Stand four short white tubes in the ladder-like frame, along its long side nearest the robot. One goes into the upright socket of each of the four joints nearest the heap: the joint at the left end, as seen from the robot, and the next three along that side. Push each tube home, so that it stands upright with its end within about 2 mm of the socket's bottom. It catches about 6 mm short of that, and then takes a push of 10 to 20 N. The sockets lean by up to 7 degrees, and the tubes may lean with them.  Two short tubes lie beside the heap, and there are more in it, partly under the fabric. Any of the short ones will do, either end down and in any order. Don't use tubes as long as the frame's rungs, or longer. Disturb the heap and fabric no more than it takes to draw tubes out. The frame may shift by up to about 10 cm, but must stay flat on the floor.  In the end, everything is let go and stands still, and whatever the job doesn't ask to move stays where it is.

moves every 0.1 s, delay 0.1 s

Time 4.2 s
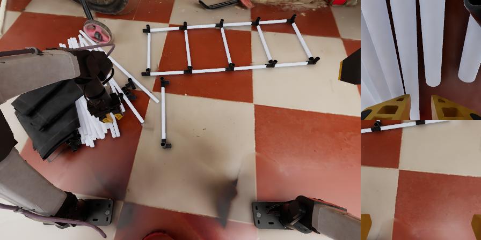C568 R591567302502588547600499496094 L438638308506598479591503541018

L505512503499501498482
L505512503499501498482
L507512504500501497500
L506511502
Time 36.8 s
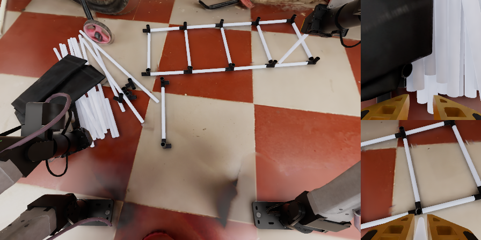C568 R600593369505573568599506486010 L415632287481592535590502543021

hold
R498499504501499500490 L500502500499500500500
R497498507502499500490 L499505499498500500500
R495498509503499500490 L498510498495500500500
R494497510504498500490 L497516496492499500500
R494497508503498500490 L495513500495499501500
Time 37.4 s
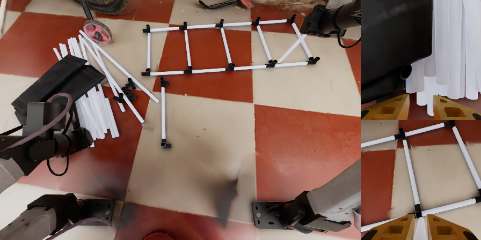C568 R600594371505572570599506486010 L415634287481592533590503543021

R495500504 L494508506
R495501502 L494503508501500501500
R495499502 L494502507
R495499501 L496501504
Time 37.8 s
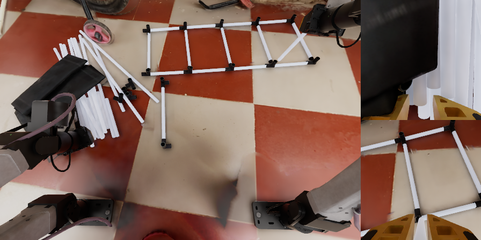C568 R601594372506570571599506486010 L413636289480593532590504543021

R495499501 L498501502
R495499501 L499500502500500501479
R495499501 L499500502500500500479
R495499501 L499500502500500500489
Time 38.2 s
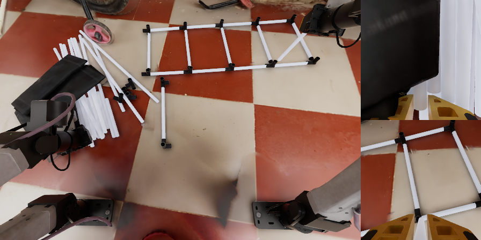C568 R601594372506570571599506486010 L413636290480592533590504543011

R496499501 L499500501500500500489
R496499501 L499500501500499500489
R496499501 L500499498
R497499501 L502498495499499500490
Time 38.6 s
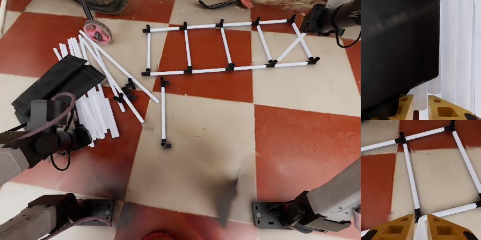C568 R600594372505570571599506486010 L413636290480592533590504543011

L503497492
L504495490499499499490
L504496494
L503497497
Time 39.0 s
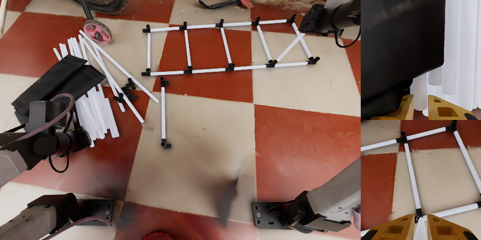C568 R600594372505570571599506487010 L413636288480593531590505543011

L503498499
L503498499
L503498499
L503498499
L501498499
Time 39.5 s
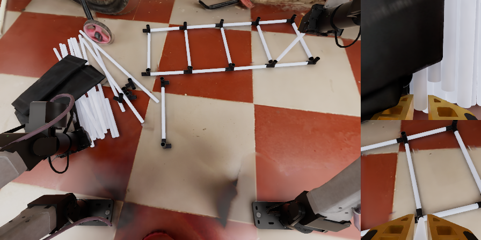C568 R600594372505570571599506487010 L413636287481593531590504543011

hold
hold
hold
hold
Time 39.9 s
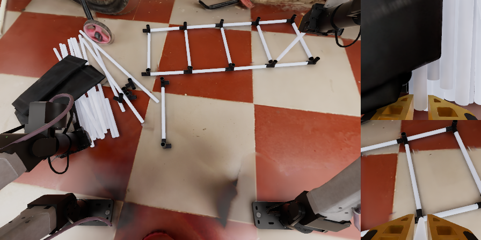C568 R600594372505570571599506487010 L414635287481593531590504544011

hold
R499501500
R497501501
R497503501
R497504501499499500490
R499505501
R499506501
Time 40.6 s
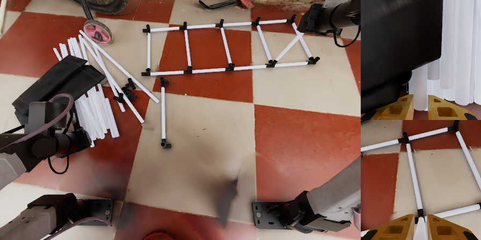C568 R599594373504570571599506488010 L414635287481593531590504544011

R499507501498500500490
R499508501
R499510501
R499510501498500500490
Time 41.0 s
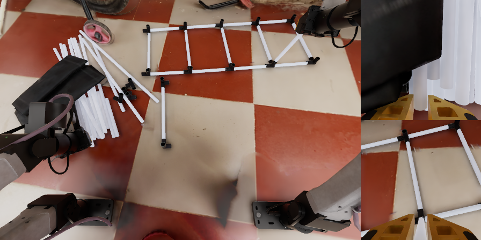C568 R599596373504571570599506488010 L414635287481593531590504544011

R499508500
R500506500
R500505500
R500504500
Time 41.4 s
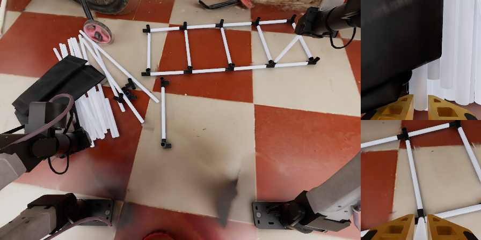C568 R599597373504572570599506488010 L414635287481593531590504544011

R500505500
R500505500
R500504500
R500504500
R500504500
R500504499
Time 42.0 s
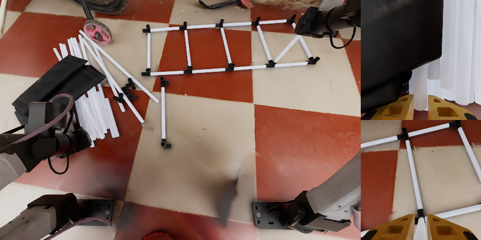C568 R599597373504572570599506488010 L414635287481593531590504544011

R500504499
R500504499
R499504499
R497536493490500502490
R494568486482499503490
R491596475474499505490
R487623464466499506490
R485636455461499507490
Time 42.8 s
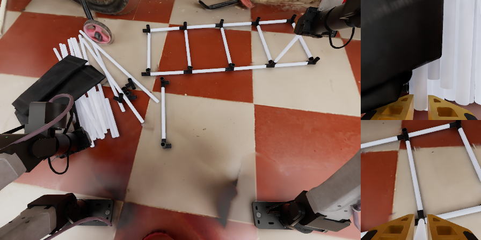C568 R599597374504572570599506488010 L414635287481593531590504544011

R484644447458499508490
R484642447458499508490
R485631446460499507490
R486626448462499507490
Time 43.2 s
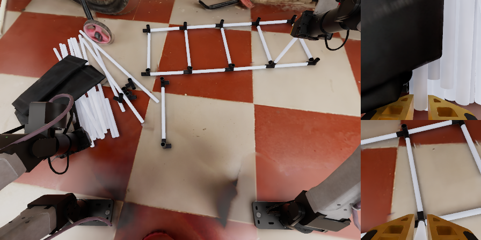C568 R598601375504573569599506488010 L414635287481593531590504544011

R487621451463499507490
R492584467474500505490
R496548482486500503490
R499517490494501501490
R502493497501501500490
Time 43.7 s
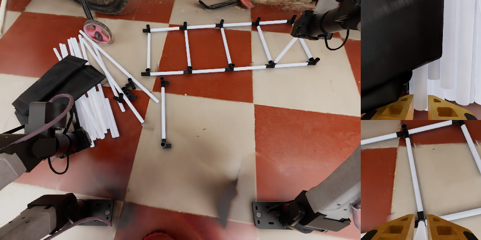C568 R598600375504573569599506488010 L413635287481593531590504544011

R502494497
R501497496
R501497496
R501497496
R501497496
R501497495
R501497496
R501497496
R501496497
R501497497
R501497497
R501497498
R501497498
R501498499
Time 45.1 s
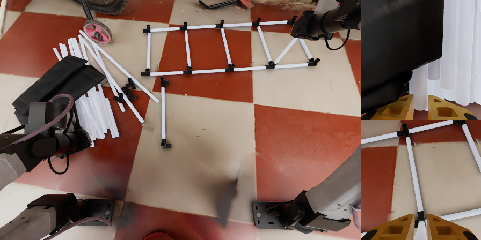C568 R598601374504573568599506488010 L413635287481593531590504544011

R501498499
R501498499
R501498499
R500498500
R500498500
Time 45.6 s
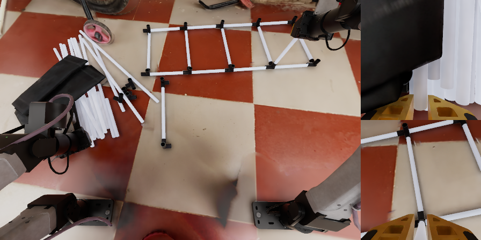C568 R598601374503574568599506488010 L413635287481593531590504544011

R500498500
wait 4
R500498500500500500530 L502499496499500500490
R499497500500500500530 L504498493
R499496500500500500521 L510494483497500499490
R499493501 L515491474496499498490
R500491501 L520487469495497496490
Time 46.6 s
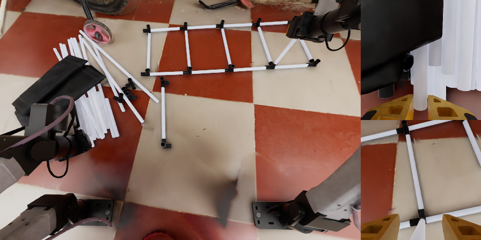C568 R598601373503575566599507487039 L415634283481594528590506543011

R500488501 L523484469494495495490
R500485498503499499500 L526478473493491493490
R500482496503499499500 L530472478492488491490
R499477485503499499500 L535469482493483489490
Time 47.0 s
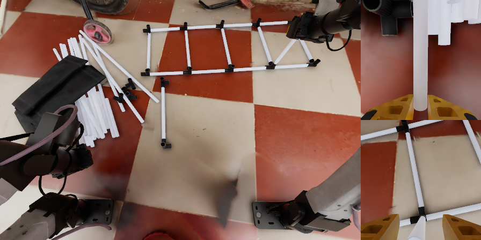C568 R598600372503575566599507487039 L422630268482597514590510542011

R498475476 L539470484492480487490
R498471477 L540472489496482489490
R498466483 L540475492498486492490
R500472492 L542474502508497497490
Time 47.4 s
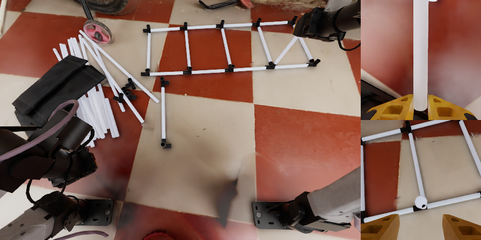C568 R596592364503575566599507487039 L432622262489599504586508551011

R502476501502499498500 L544473511515507502490
R503479506504499498500 L546477524523514502490
R503482508505499498500 L545482536529517501490
R502488507503499498500 L544489544532520498490
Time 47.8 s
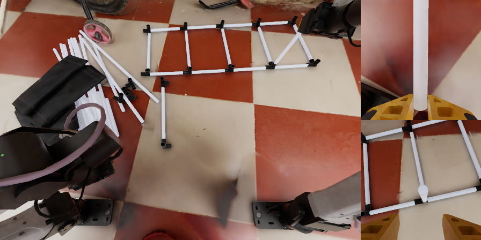C568 R596588361503576565599507487039 L448616264491598519593501538011

R503488507503499498500 L543491548533523496490
R503488507503499498500 L539497546532526499490
R503488508504499498500 L533504541531529503490
R502493506502499499500 L534505540531530505490
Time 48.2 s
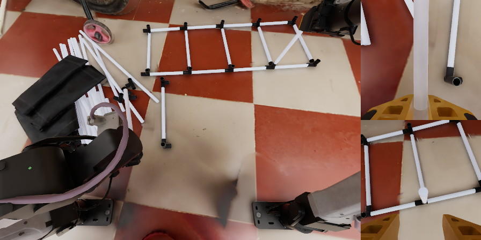C568 R596586362503575566599507487039 L467613281513583555596476513011

R502499504 L534506538531531507490
R502501503 L534509538531531509490
R501506502 L533514537530531510490
R501507502 L537518534529532511490
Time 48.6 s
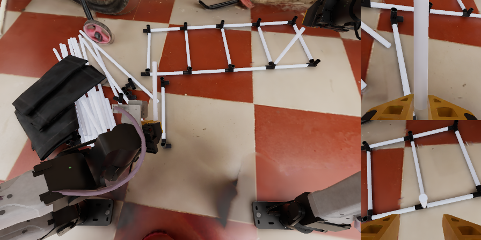C568 R596583363504573569599507487039 L482610297537553576592469476011

R500507501 L541520530528534510490
R500506500 L541521525526533510490
R500503500 L541520520524532509490
R499503500 L537516515520529508490
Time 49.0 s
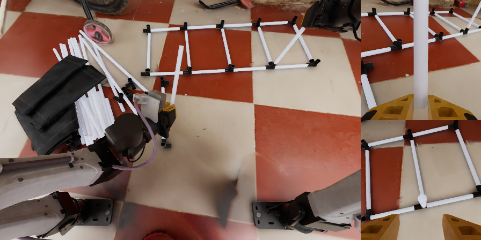C568 R597584363504573568599506488039 L492612310554528579584481449011

R500502500 L536506514518526504490
L530497510515520502490
L524497505511516501490
L516497501507511501490
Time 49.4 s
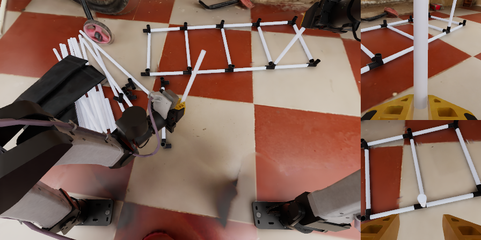C568 R597585363504574567599506488039 L502617315571517569570496429011

L510497501505508501490
L507496502504505500490
L506496503503504500490
L506497503503503500490
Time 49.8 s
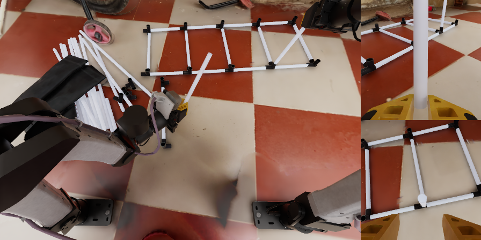C568 R597585363503574567599507488039 L503617315574516565566498425011

L506497503503503500490
L504498502502503500490
L502499501
L502498501
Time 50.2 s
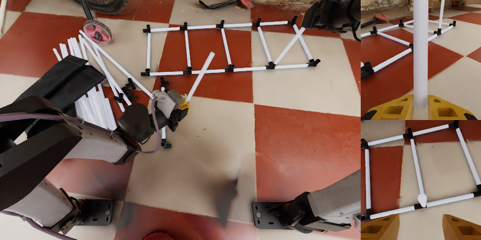C568 R597585363503574567599507488039 L504616316576515564565500424011

L501499500
hold
hold
hold
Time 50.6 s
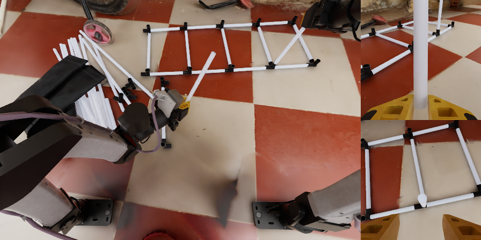C568 R597585363503574567599507488039 L505616316576514563564500423011

R496499498500499500500
R492498497500498501500
R482496492499496502500
R472493488498493504500
R458487482497490506500
R444479479498487508500
R430467475499485510500
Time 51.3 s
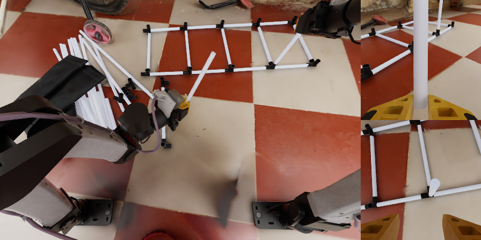C568 R590588359496579561599510493039 L505616316576514563564500423011

R423457472501484512500
R417453469501483514500
R415455467500483515500
R414458466499483516500
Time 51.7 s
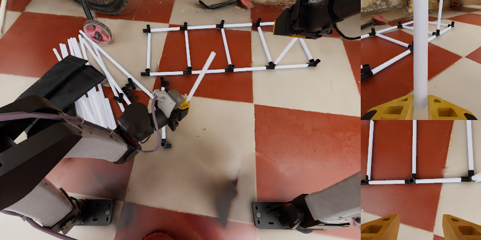C568 R570583351480582553598519507039 L505616316576514563564500423011

R415461465498483516500
R422463466497484516500
R428466468497486515500
R440475475497489513500
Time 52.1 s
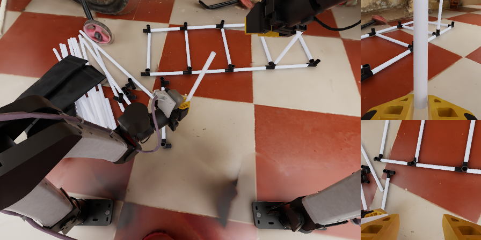C568 R541573340457580541590535526039 L505616316576514563564500423011

R449486480496491511500
R461500488495494508500
R469508493495496505500
R476510496497498503500
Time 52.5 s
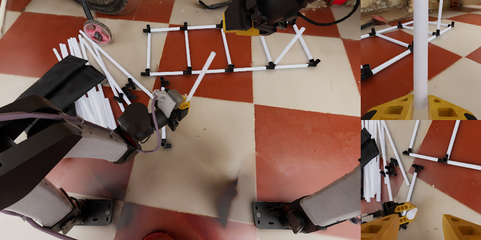C568 R527568335446577534583544534039 L505616316576514563564500423011

R481511498498499502500
R488510496497500502500
R492510495496500501500
R494507495497500501500
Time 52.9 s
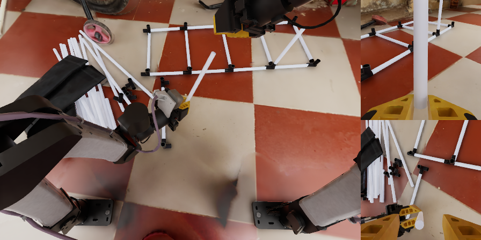C568 R523570335444576534582545535039 L505616316576514563564500423011

R494506495
R493506495
R494506495
R495504495
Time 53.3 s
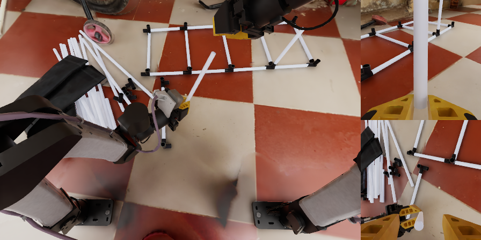C568 R522571335444576533582546534039 L505616316576514563564500423011

R497501497
R498498498
R499496498
R500497499
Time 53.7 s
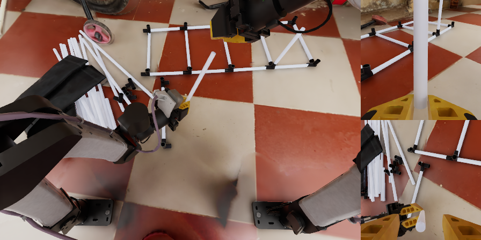C568 R521572334444577531582547533039 L505616316576514563564500423011

R500497499
R501497499
R501497499
R501497499
R501497499
R501497499
R500497499
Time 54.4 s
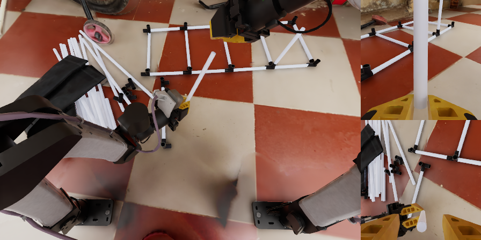C568 R521572334444576531582547533039 L505616316576514563564500423011

hold
hold
hold
R499504499
R497507497
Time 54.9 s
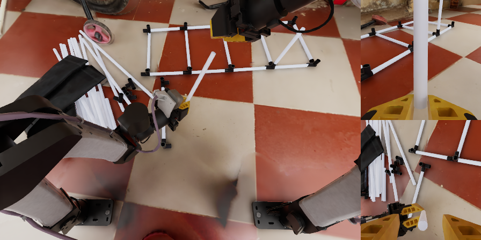C568 R521572334443576532582547534039 L505616316576514563564500423011

R493516493501500500500
R490524490502501499500
R490529488500502499491
R492531489499502498491
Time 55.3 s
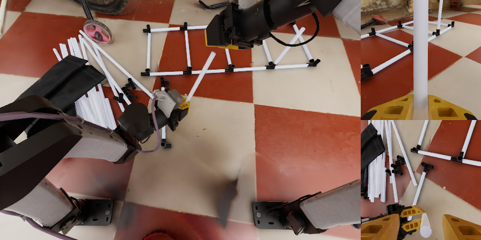C568 R518577332442574533580547537037 L505616316576514563564500423011

R496525494498503498492
R498520496498503497500
R501511500500503498470
R502505501500503498471
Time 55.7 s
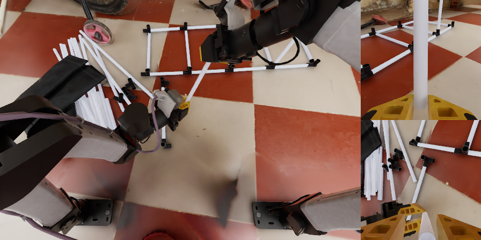C568 R515584329442575532581547536020 L505616316576514563564500423011

R502501500500502499489
R502501501500502499489
R502501501500502499489
L501500500500500500514
L501500500500500500510
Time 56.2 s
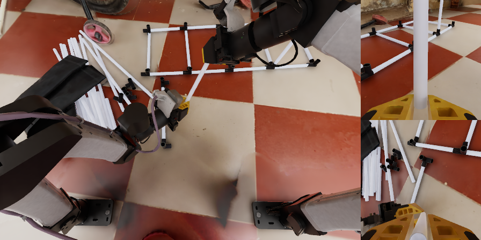C568 R515585329443575533581546535012 L505616316576514563564500423012

L501500500500500500507
hold
hold
hold
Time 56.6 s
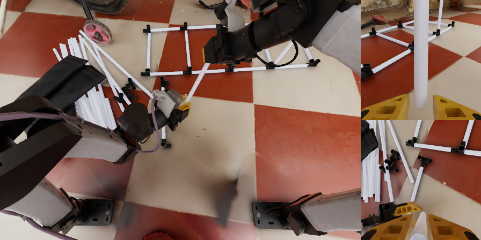C568 R516585329444576534582546534011 L505616316576514563564500423021

R502500502 L499499498499500501500
R505499505 L496499495498499502500
R513497512501500499490 L488496490497498504500
R521495519502500498490 L480490485496497505500
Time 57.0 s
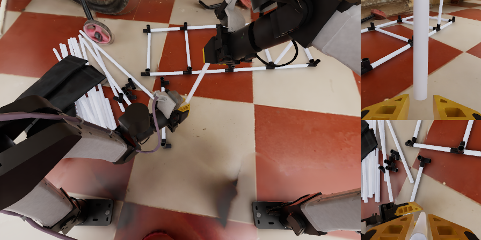C568 R516585329444576534582546534011 L504619315575519563564499423021

R529493531505502495490 L470485484494491504500
R533494542508504492490 L462486484493487503500
R540499551510506487490 L450490485489479503500
R548501557512509483490 L442494486485473502500
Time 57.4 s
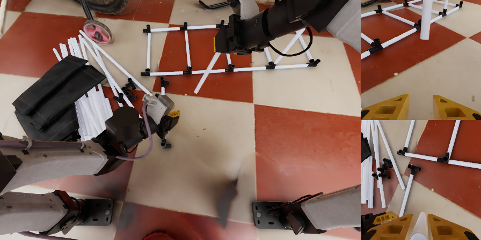C568 R524582337448576540585541532011 L494618308568533565570497429021

R554501562514510480490 L434493487484468501500
R557500563514511479490 L429492488483465500500
R552502557513510480490 L426493488483463500500
R547505551512509482490 L425493489484461500500
